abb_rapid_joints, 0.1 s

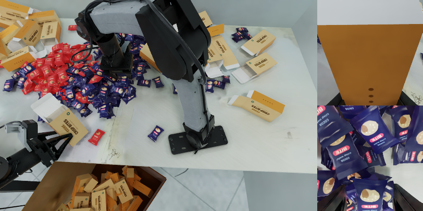R joints 41 112 88 -70 4 55, 270 -178 72, -1 -10 -100, -24 -97 10, 50. L joints -95 95 27 40 -41 -48, 77 26 73, 59 -72 -37, -57 -70 43, 40. Camera -122 -235 599, 43 -8 -90, -18 -98 0
T_ROB_R: MoveAbsJ [41.0,112.2,87.5,-69.5,3.8,55.2], vmax, fine, tool0;
T_ROB_R: g_MoveTo 50.1;
T_ROB_L: MoveAbsJ [-95.1,95.5,26.5,39.9,-40.8,-47.9], vmax, fine, tool0;
T_ROB_L: g_MoveTo 40.0;

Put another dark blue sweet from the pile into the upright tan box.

T_ROB_R: g_MoveTo 47.7;
T_ROB_L: g_MoveTo 38.2;
